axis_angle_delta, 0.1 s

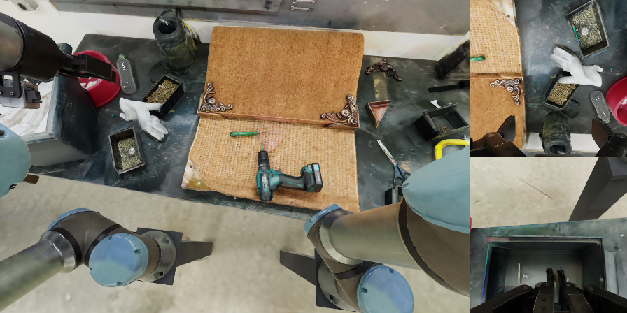R 249 -527 75, -31 4 -95, 14 99 0, 6. L 373 362 429, 48 0 -88, 1 100 0, 87. Camera 72 1 767, 38 9 -92, 11 -99 -5

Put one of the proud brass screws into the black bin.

right position: 0.1 0.0 -2.2; rotation: 0.10 0.99 0.02 2.1; gripper: 0.0
